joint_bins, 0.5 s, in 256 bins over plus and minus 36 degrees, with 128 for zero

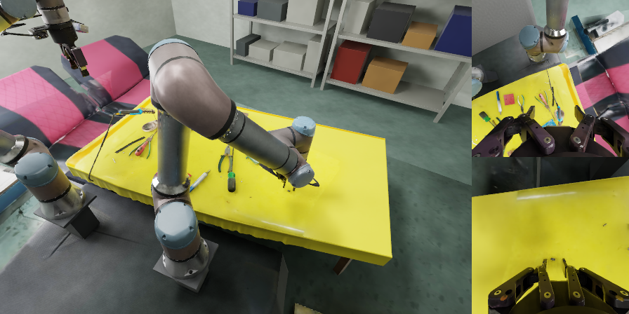R joints 42 -78 123 -135 -90 -47, 408 -531 31, -1 0 -100, 1 100 0, 36. L joints 68 -115 96 -70 -90 -1, 317 294 412, 0 0 -100, 36 93 0, 87. Camera -277 -577 823, 67 28 -69, 38 -92 0

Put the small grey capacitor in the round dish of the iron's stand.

128 130 129 124 128 144 104 128 128 128 128 128 128 255
